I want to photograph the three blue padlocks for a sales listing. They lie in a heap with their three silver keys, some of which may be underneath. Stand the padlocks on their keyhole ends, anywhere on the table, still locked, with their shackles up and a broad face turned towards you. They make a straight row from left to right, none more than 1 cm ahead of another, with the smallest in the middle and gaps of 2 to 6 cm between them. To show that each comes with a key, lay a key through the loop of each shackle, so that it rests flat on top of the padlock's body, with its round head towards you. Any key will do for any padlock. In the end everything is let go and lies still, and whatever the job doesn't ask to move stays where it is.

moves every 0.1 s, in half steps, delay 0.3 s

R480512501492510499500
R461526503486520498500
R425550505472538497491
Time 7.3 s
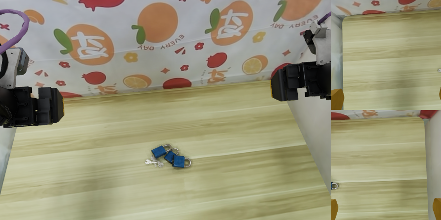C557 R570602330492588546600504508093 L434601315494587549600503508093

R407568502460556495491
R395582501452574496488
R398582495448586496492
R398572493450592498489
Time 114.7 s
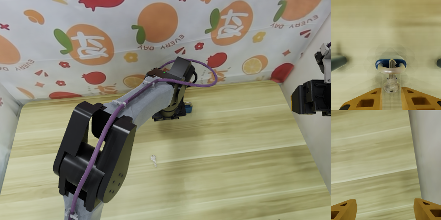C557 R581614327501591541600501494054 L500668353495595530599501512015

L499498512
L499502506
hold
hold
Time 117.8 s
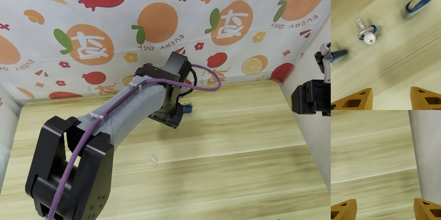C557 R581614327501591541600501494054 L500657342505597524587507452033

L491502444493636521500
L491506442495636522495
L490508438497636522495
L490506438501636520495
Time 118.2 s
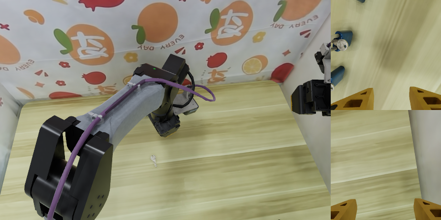C557 R581614327501591541600501494054 L498658337505598517541513410032

L489498444508636515500
L488506448511632511500
L486516450509626509500
L485526456501590508500
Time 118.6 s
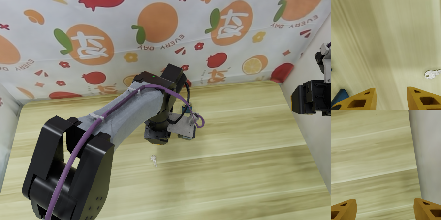C557 R581614327501591541600501494054 L494663332502599510478511403026

L485530462495556507500
L493516473496530503500
L497508475496516501500
L497504477496510501500
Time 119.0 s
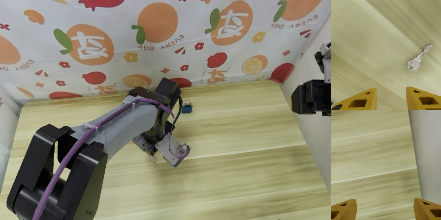C557 R581614327501591541600501494054 L491668326502600509432509427026

L495504475496506501500
L495504473496504501500
L493504473494504501500
L493502473494504501500
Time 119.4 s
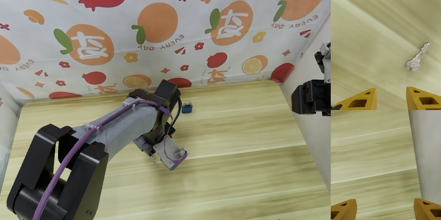C557 R581614327501591541600501494054 L491669326503599510426509433026

L495502473494504501500
L495502473494502501500
L495502473494502501500
L495502473494502501500
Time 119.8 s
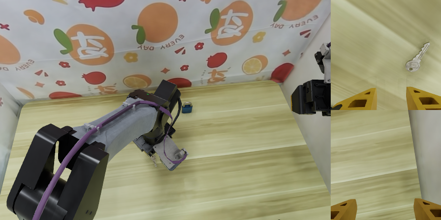C557 R581614327501591541600501494054 L491669326503599510425509434026

L495502473494502501500
L495502473
L495502473494502501500
L495500475
L498494482
L500490488
L501488490
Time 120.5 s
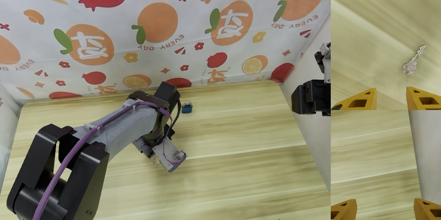C557 R581614327501591541600501494054 L491670325502600509425507434026

L499488490
L498494488
L496498485498500500500
L494502483498500502500
L496502487
L496502487498500500500
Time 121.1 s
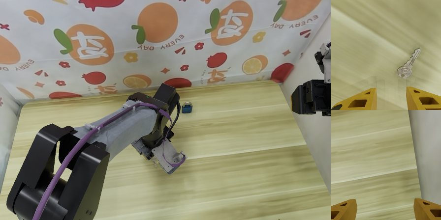C557 R581614327501591541600501494054 L490671324501600507425506434026

L499498494
L502494498
L504492499
L504492499
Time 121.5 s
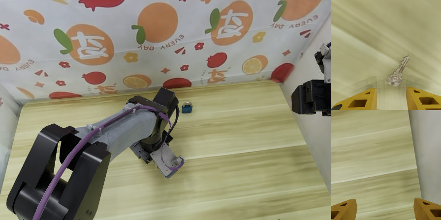C557 R581614327501591541600501494054 L489673321500600505425503434026

L502492498
L502492498
L502492498
L504492499
L502498496500502500500
L500504496
L501508494498500502500
L499512494496500501500
L499516494494500503500
L497520492494500503500
L497520492494500503500
L497520492494500503500
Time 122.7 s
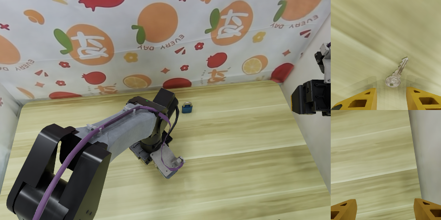C557 R581614327501591541600501494054 L489673321500600505425503434026

L499520492494500503500
L497520492494500503500
L499518494494500503500
L499512496
L499512496
L499510496
L499512496
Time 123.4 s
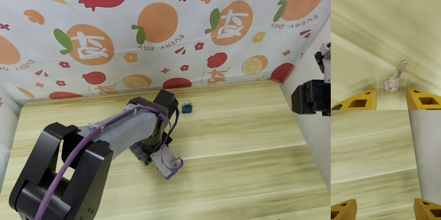C557 R581614327501591541600501494054 L488674321499600503425501434026

L499516494494500503500
L499516494494500503500
L499516494
L499512496
L499512496
L499512496
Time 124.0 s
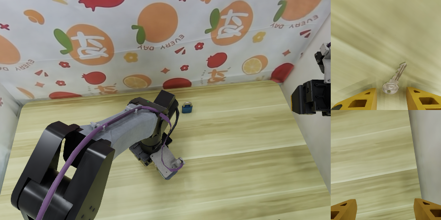C557 R581614327501591541600501494054 L488675320499600502425501434026

L499512496
L499512496
L500512496
L500512496496500501495
L499512496496500501495
L499512496496500501491
L499512494496500501491
L499512494496500501491
L499512494496500501493
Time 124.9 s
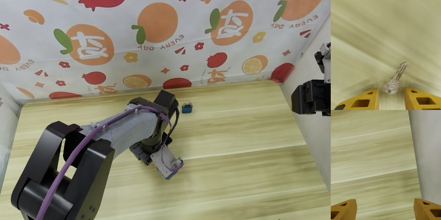C557 R581614327501591541600501494054 L488675321499600503425501434020

L499512494496500501495
L499512494496500501495
L499512494496500501506
L499512496
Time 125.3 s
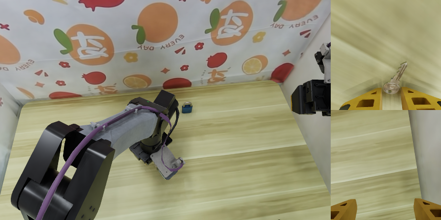C557 R581614327501591541600501494054 L488675321499600503425501434015

L499512496
L499512496
L499512494
L499512494
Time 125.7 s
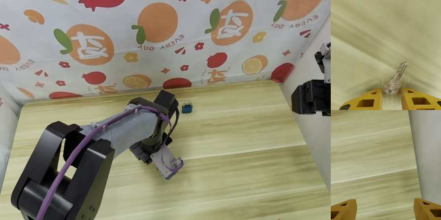C557 R581614327501591541600501494054 L488675321499600503425501434015

L499512496
L499512496
L500492496496496501500
L502472496494490501500
L510456501492456499500
L519442508489424495500
L529442512489398491500
L531450508485384488500
L534460502484376486500
L538464505486372484500
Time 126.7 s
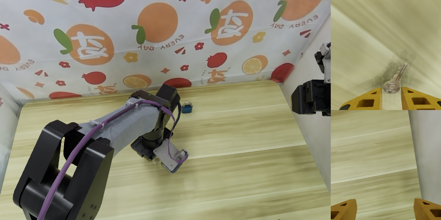C557 R581614327501591541600501494054 L490670323499600502439501421015

L543468511488370482500
L550470518492370481500
L555474525494368481500
L561478532499368480500
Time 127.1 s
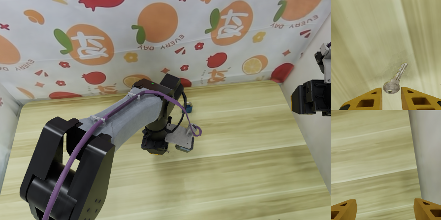C557 R581614327501591541600501494054 L494666324505600499490500401015

L567478541507370479500
L570476549511370477500
L570474555517368480500
L567474561520366482500
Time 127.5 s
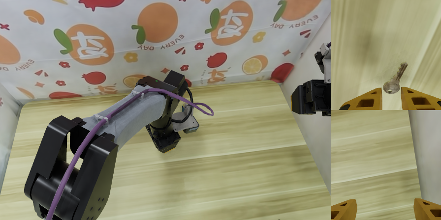C557 R581614327501591541600501494054 L500665325509600501548496413015

L564474566524366487500
L560474570526366489500
L550484581525372491500
L541494590525378493500
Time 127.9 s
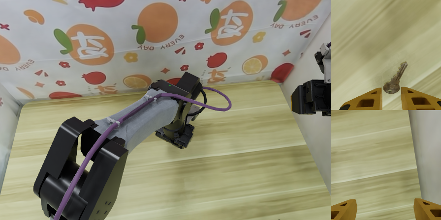C557 R581614327501591541600501494054 L509665328510599509589495454015

L522504585521408497500
L507506575516436498500
L496496548512462500500
L498484534512476500500
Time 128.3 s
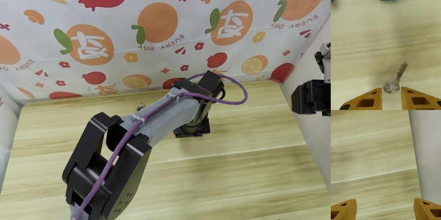C557 R581614327501591541600501494054 L518667337503598521600496508015

L497476528510484499500
L497474526510488499500
L497476524510490501500
L495478522510490501500
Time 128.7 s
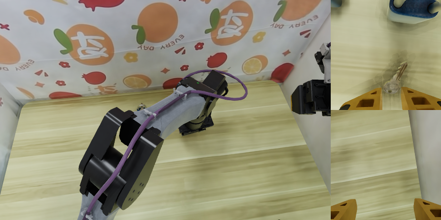C557 R581614327501591541600501494054 L519671342499597523597495525015

L495478522510492501500
L497478522508492501500
L497478522508492501500
L497478522508492501500
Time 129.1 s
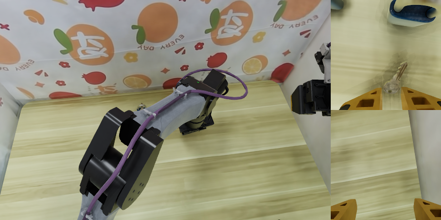C557 R581614327501591541600501494054 L519670342499597523596495526015

L495480522508492501500
L496482520508492501500
L496484518508494501500
L494486515506494501500
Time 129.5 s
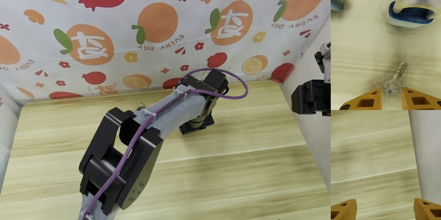C557 R581614327501591541600501494054 L519670343499597524596495527015

L496486516506494501500
L496488514506494501500
L496486514506494501500
L496486514506496501500
L496488514506496501500
L496488514506496501500
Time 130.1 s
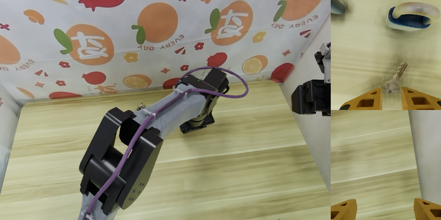C557 R581614327501591541600501494054 L519669343498597525596495528015

L496488514506496501500
L496488514506496501500
L496488514506496501500
L496488514506496501500
L499488512
L499492508
L497494506
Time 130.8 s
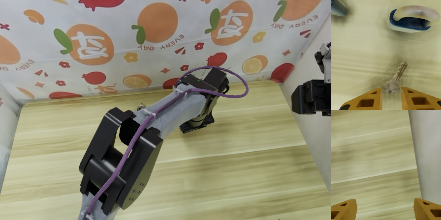C557 R581614327501591541600501494054 L519669344498597525596495528015

L498496504
L498496504
L495498507
L492498513500496498500
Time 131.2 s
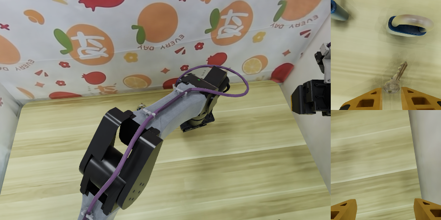C557 R581614327501591541600501494054 L519668345497596527596495529015

L490498519
L487500521502494498500
L490502513
L495504505
L500504504
L500504504
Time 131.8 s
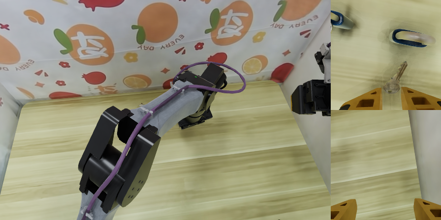C557 R581614327501591541600501494054 L517667347497596528595494531015

L500504504
L500504504
L500504504
L500502504
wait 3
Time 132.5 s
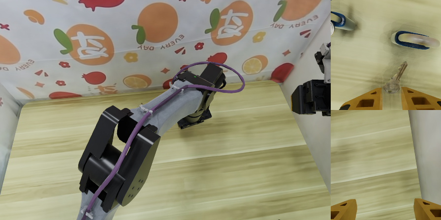C557 R581614327501591541600501494054 L517668347497596527595494531015

hold
L503500508
L508502517502500498500
L507500523502498496500
L505498523504498497500
L503496523
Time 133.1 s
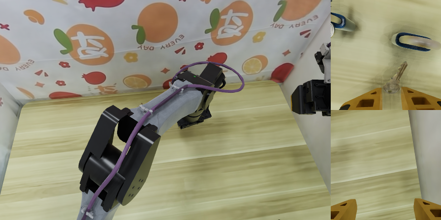C557 R581614327501591541600501494054 L517668348497596527595494531015

L505492523504498497500
L506494517
L502496514
L502496514502498498500
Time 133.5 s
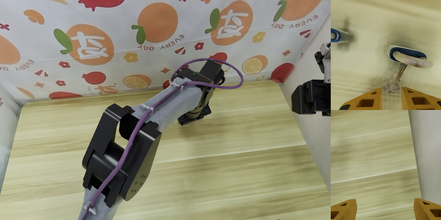C557 R581614327501591541600501494054 L517668352498596529594492533015

L502496514
L500496514502498498500
L500496514502498498500
L500496514
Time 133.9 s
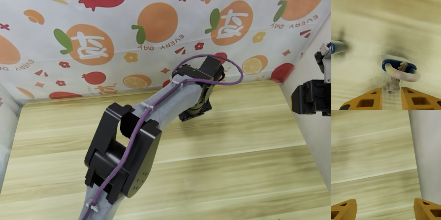C557 R581614327501591541600501494054 L518667355499595531594490533015

L501496508
hold
hold
hold
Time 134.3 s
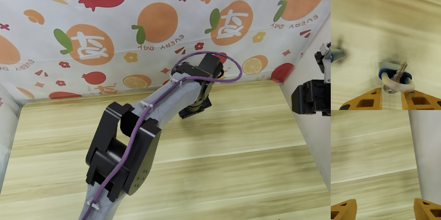C557 R581614327501591541600501494054 L518667357499595532593489534015

hold
L500500498500500500521
L500502498500500500521
L500502498500500500513
hold
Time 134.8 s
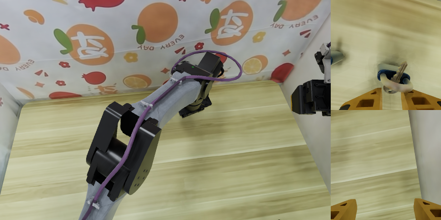C557 R581614327501591541600501494054 L518666358500595532593489534019

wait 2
L501496478498504500500
L503490460498506502500
L504462434
L508422420502502498500
L490378416509502495505
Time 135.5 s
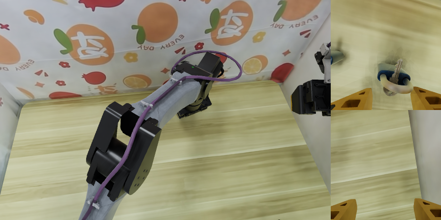C557 R581614327501591541600501494054 L518667357499595532593490535035

L464354417513500496505
L416370427510500499509
L383400435508502503507
L362428440503504506511
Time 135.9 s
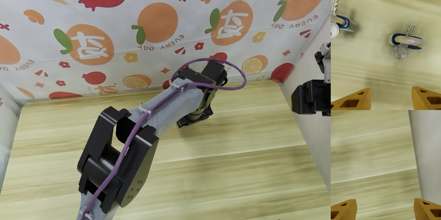C557 R581614327501591541600501494054 L517662346498596530594492533038

L354438445503508510507
L362434446505512509510
L368430445505516509507
L370432441505518509511
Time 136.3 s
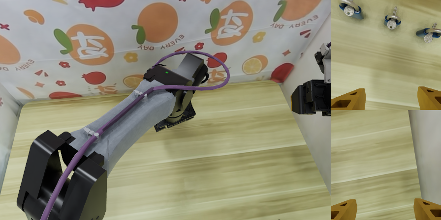C557 R581614327501591541600501494054 L500647337497594533593491536050

L373436440503520508508
L373442434501520506511
L377446432499522506507
L381448433500524504510
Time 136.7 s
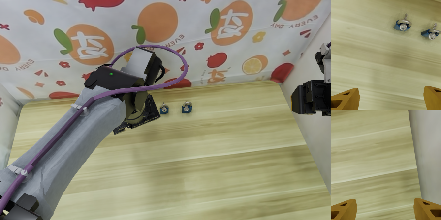C557 R581614327501591541600501494054 L477637331492593536593494536063

L388450432500526504507
L392452432500528504511
L395452434500528504507
L406448442502530502509
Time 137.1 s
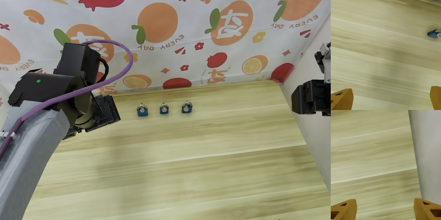C557 R581614327501591541600501494054 L452628324488592537593497537076

L415440451508530503506
L444442465512532501506
L467450474512530501500
L498462486510530499500
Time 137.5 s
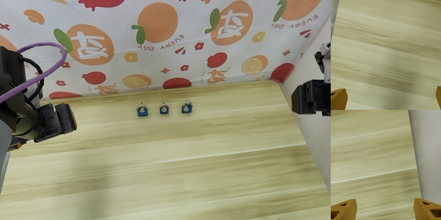C557 R581614327501591541600501494054 L430623315485593533593502536088

L515470496510524499500
L522478501510520497500
L522480503510516497500
L520480504510514497500
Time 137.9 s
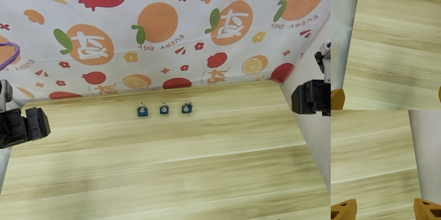C557 R581614327501591541600501494054 L420619310486593535595503531092

L520480504510512497500
L518480504510512497500
L518480504510510497500
L518480504510510497500
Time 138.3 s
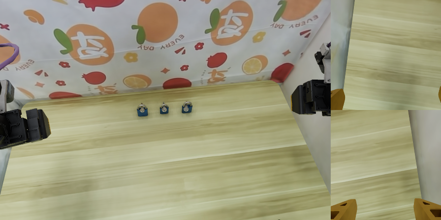C557 R581614327501591541600501494054 L421619310487593535596503528092

L518478504512510498500
L518478504512510498500
L517478506512510498500
L517478506512510498500
L517478506512510498500
L518478504512510498500
L517478506512510498500
L516480504510508499500
L514480504510508499500
L512480503510508499500
L512480503510508499500
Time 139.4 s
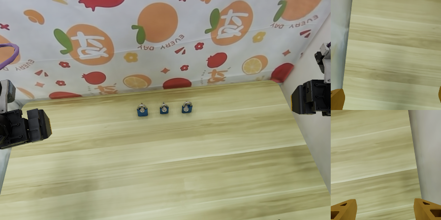C557 R581614327501591541600501494054 L421619310488593535596502527092

L512480503510508499500
L512480501510506499500
L512480501510506499500
L512480501510506499500
L510480501510506499500
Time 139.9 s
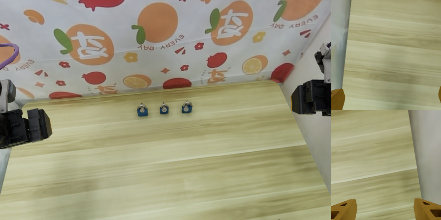C557 R581614327501591541600501494054 L422619310489593536597502526092

L510480501510506501500
L510480501510506501500
L510480501510506501500
L510480501510506501500
L510480501510506501500
L510482501508506501500
L508486503506504499500
L503492504
L504498502
hold
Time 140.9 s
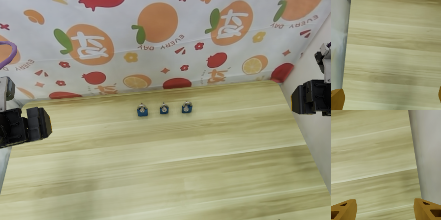C557 R581614327501591541600501494054 L423616310490591539597501524092

done
